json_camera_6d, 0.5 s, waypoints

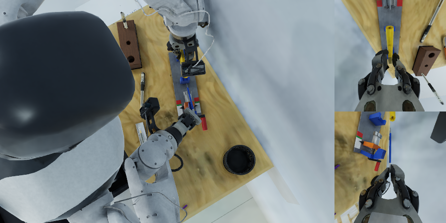R 77 11 1225, 53 -48 70, 46 -54 -71, 4. L 47 -177 1299, 3 36 93, -99 15 -3, 10. Camera 1359, 0 -16 -99
{"right": {"position": [0.077, 0.011, 1.225], "rotation": [-0.717, -0.695, 0.063, 0.458, -0.537, -0.708], "gripper": 0.004}, "left": {"position": [0.047, -0.177, 1.299], "rotation": [0.151, 0.920, -0.362, -0.988, 0.152, -0.026], "gripper": 0.010}}

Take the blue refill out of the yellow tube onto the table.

{"right": {"position": [0.114, 0.053, 1.214], "rotation": [-0.519, -0.807, -0.282, 0.816, -0.370, -0.443], "gripper": 0.000}, "left": {"position": [0.048, -0.170, 1.303], "rotation": [0.157, 0.966, -0.207, -0.988, 0.154, -0.031], "gripper": 0.000}}
